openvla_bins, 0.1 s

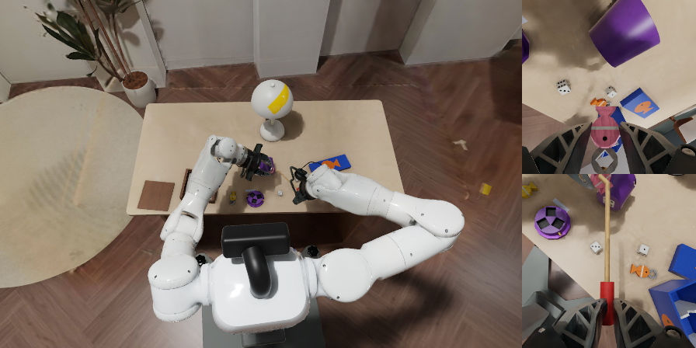R 153 67 1205, -17 15 97, 73 -64 23, 12. L 37 -18 1278, 69 28 66, 29 -95 10, 25. Camera 1251, 0 -47 -88

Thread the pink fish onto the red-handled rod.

128 128 128 128 128 128 0 130 129 127 127 130 127 44
